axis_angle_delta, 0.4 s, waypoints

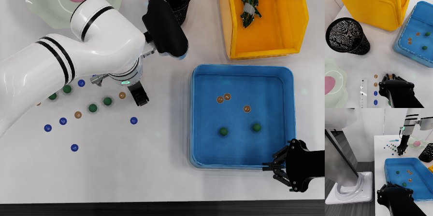R 218 -216 51, 2 67 -74, 100 -3 1, 3. L 374 24 14, 4 -10 -99, -91 -42 1, 13. Camera 149 2 850, 22 -3 -98, -1 -100 3

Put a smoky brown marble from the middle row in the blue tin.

right position: 0.0 0.0 0.0; rotation: -0.03 0.18 -0.98 0.1; gripper: 0.0
left position: -0.4 -3.4 6.2; rotation: -0.83 -0.51 -0.22 8.6; gripper: 0.0
